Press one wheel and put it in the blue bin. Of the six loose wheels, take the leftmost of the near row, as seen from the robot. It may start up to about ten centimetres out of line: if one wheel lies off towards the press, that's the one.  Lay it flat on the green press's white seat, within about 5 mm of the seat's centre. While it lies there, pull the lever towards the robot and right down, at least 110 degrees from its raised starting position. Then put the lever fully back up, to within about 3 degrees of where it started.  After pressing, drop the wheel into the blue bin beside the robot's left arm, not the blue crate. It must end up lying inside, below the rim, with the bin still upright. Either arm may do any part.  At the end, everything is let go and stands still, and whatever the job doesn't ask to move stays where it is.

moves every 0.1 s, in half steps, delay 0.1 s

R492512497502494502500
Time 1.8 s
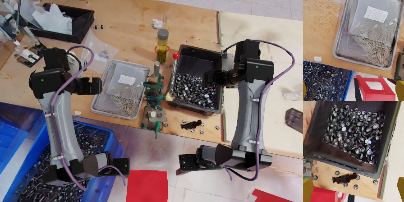C563 R567645348496588547600502503093 L432643340501587549600498502093

R485524491504488504500
R467548482512474505495
R450554475523460508495
R432570471533444512491
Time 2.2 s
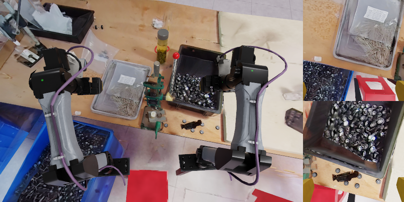C563 R564656345491589544599505510089 L432643340501587549600498502093

R420578476541432515491
R410590478545424517491
R407590483547420519491
R405586485552418520491
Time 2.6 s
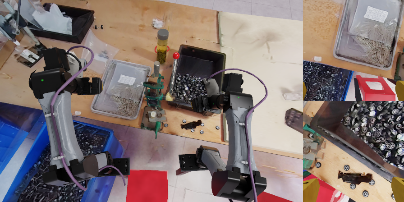C563 R552676336469583547591511540076 L432643340501587549600498502093

R403584485554416520491
R400582481554418522491
R400582479554418522491
R402574481552422524491
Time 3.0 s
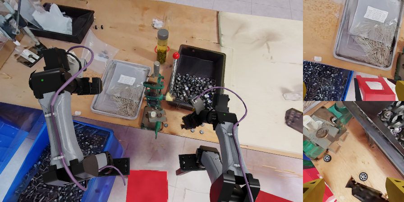C563 R539696329444572542569512571062 L432643340501587549600498502093

R409570482550428527491
R421552492544440527491
R433538495538452527491
R448512506538466523491
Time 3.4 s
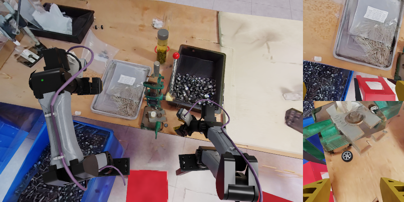C563 R528712322427561529545512589049 L432643340501587549600498502093

R459496511535474520491
R473484512527482516493
R481480509519486513500
R486480503513490511500
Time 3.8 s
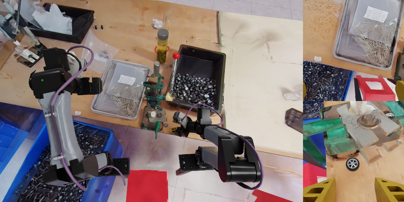C563 R524714324421554530537503593039 L432643340501587549600498502093

R488484497509492509500
R490488495505492508500
R489490493503492508500
R489490491503492508500
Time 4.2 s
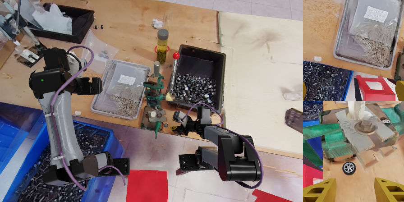C563 R524713325421553531537501593039 L432643340501587549600498502093

R489490491503492508500
R489490491503494508500
R489490491503494508500
R491492491501494508500
R491490491501494508500
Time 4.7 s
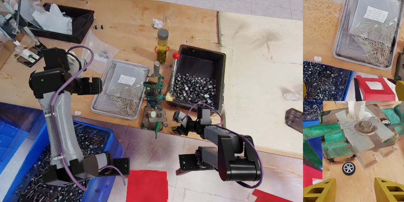C563 R524713325421553531536500593039 L432643340501587549600498502093

R489490491501494508500
R489490489501492508500
R487498491498494506500
R483508493496496504500
R471518492496494506500
R463526493497494508500
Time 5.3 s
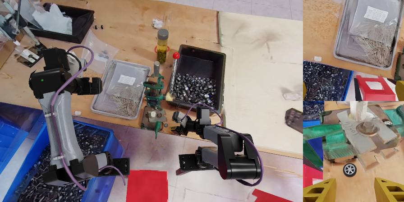C563 R523714325420553529535501594039 L432643340501587549600498503093

R464522499498496506500
R467514512504498506500
R473502522508500505500
R477500522508502505500
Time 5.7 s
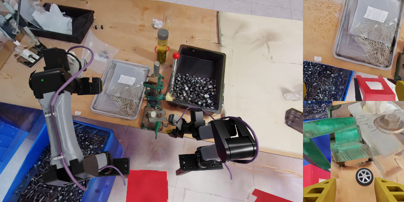C563 R517720323418552523530505595039 L432643340501587549600498503093

R483496517506502506500
R485496513504502504500
R491496511
R494496506
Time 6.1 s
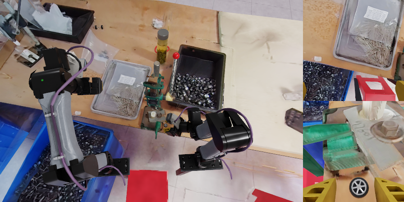C563 R515720325417550525530502595039 L432643340501587549600498503093

R498498506502502500500
R502500506504502500500
R500500506
hold
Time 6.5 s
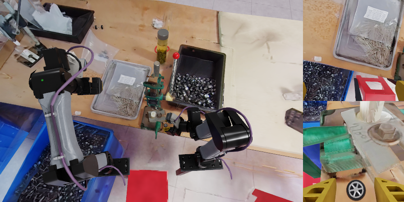C563 R515719326418550527531501595039 L432643340501587549600498503093

hold
hold
hold
hold
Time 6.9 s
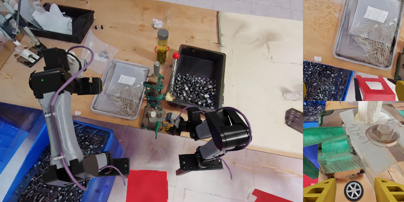C563 R515719326418550527531500595039 L432643340501587549600498503093

hold
R500504498
R500504498
R500504498498502500495
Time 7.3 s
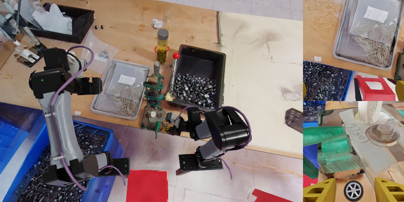C563 R515720326418550527531500595039 L432643340501587549600498503093

R500500500500502500495
R500500498498500500491
R498500498498500500491
R498500498498500500491
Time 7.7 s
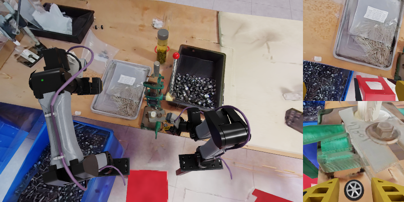C563 R515720326418550528532500595028 L432643340501587549600498503093

R498500498498500500491
R498500498500500500491
R498500498500498500491
R500500498500498500491
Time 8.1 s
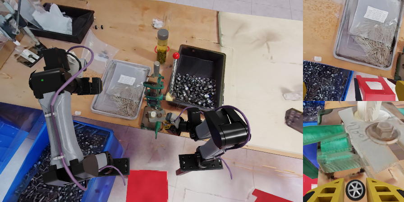C563 R515720326418550528532501595020 L432643340501587549600498503093

R500500500500498500495
R500500500500500500495
R504498498500498500495
R508494497500498500506
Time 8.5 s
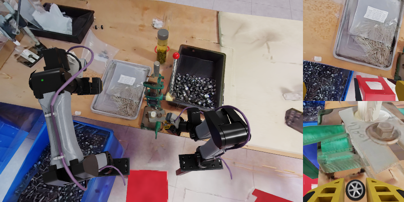C563 R515720326418550528532501595020 L432643340501587549600498503093

R516486493
R523480488
R525464486498504498500
R525454480494508496500
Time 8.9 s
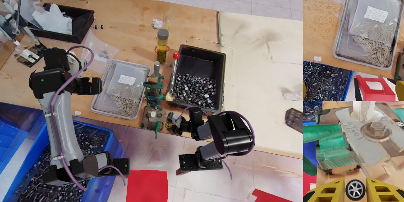C563 R517718326419551530535499594020 L432643340501587549600498503093

R519446479489516493500
R521450478481526489500
R519454481475540488500
R515448485473550488500
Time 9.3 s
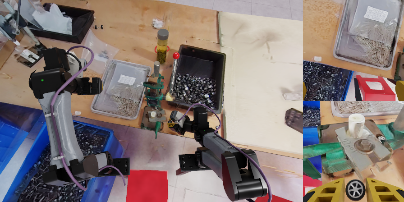C563 R520706326424550541544493590020 L432643340501587549600498503093

R509456489475556492500
R508464497480562495500
R506478506484566499500
R505480516492568501500
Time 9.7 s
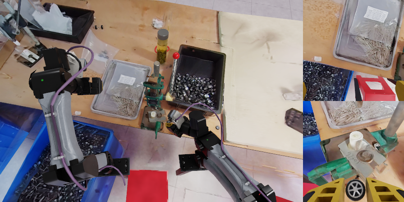C563 R516699322432554550558497581020 L432643340501587549600498503093

R504472528502568506500
R505462536511570509500
R499454542519572515500
R489446545525572518500
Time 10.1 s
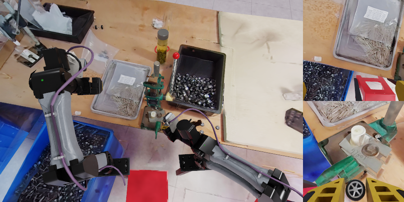C563 R513701320446558562574497567020 L432643340501587549600498503093

R479436550534574526500
R472426552540578531500
R462420553547578539500
R455418549549578545500
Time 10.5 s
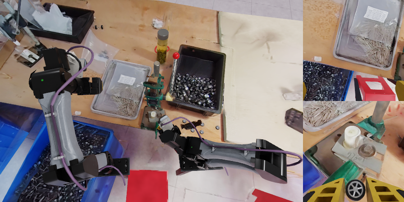C563 R509703322466551579588488546020 L432643340501587549600498503093

R459426545551568544500
R463434541551558544500
R474444532545546537500
R482452525536536531500
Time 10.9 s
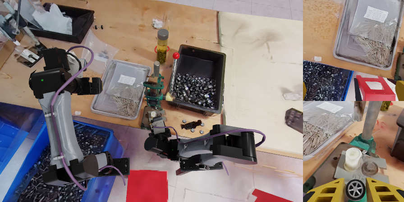C563 R503702326483532593597489522020 L432643340501587549600498502093

R487450517528526528500
R493454513520518523500
R497460508515514515500
R499468508511510509500
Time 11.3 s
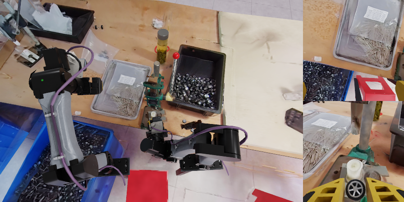C563 R501699328487523596599496514020 L432643340501587549600498502093

R498472506509510507500
R498476506508508505500
R498476506508508503500
R498476506508508503500
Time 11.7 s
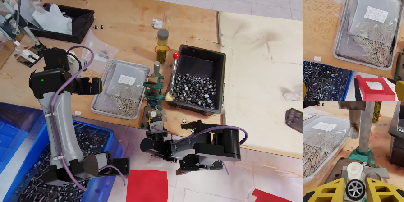C563 R501698328487522597599498514020 L432643340501587549600498503093

R500478506508508501500
R500480504506508502500
R500480504506508502500
R500480504506508502500
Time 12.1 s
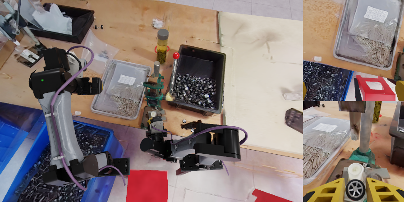C563 R501698328487522597599499514020 L432643340501587549600498502093

R500480504508508499500
R500480504508508499500
R500480504508508499500
R500480504506508500500
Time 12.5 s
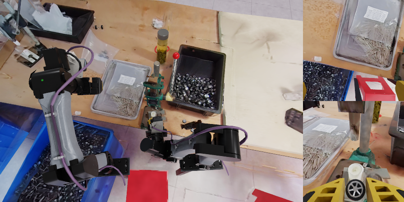C563 R501698328487522597599499513020 L432643340501587549600498502093

R500482504506506500500
R500482504506506500500
R502482504506506498500
R500482504506506500500
R500482504506506500500
R500482504506506500500
R502482504506506500500
R505490512506506496500
R507498520503506492500
R508502531503506492500
R509506541501504492500
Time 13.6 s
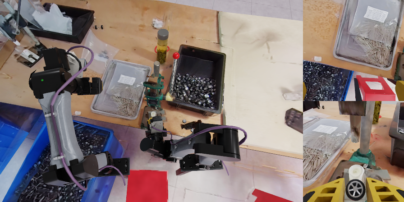C563 R501697329488521597599499512020 L432643340501587549600498502093

R499502544502502494500
R489500543502500498500
R484500535
R482500529
